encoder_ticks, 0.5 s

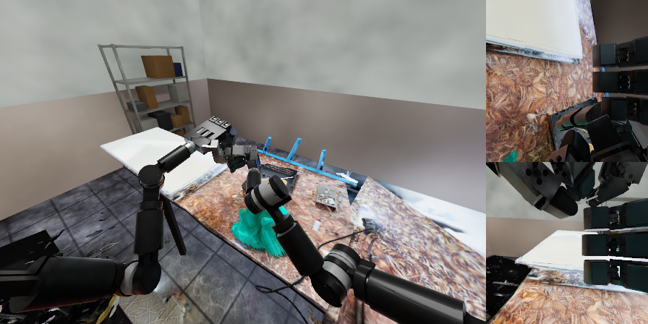R joints 142 -105 -110 -66 -56 59 118, 637 73 237, 8 98 -16, -72 17 67, 13, tips -113 -72 125, -91 -89 120, -67 -106 120, -44 -124 112. L joints -115 -95 -106 106 -49 -50 -119, 628 66 237, 22 -12 -97, 97 -1 23, 28, tips -112 67 130, -106 107 117, -77 120 120, -53 137 115. Torso joints 179. Base. Camera 34 1 600, 83 -1 -55, 0 -100 0
3667,857,802,1297,1410,2715,3395,13,-113,-72,125,-91,-89,120,-67,-106,120,-44,-124,112,739,970,837,3255,1490,1480,690,28,-112,67,130,-106,107,117,-77,120,120,-53,137,115,179,0,0,2048

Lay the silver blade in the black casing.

3697,851,824,1286,1490,2779,3303,20,-113,-70,127,-95,-95,124,-72,-113,124,-49,-130,116,739,970,837,3255,1491,1480,692,26,-111,68,129,-106,107,117,-77,120,120,-53,137,116,179,0,0,2048
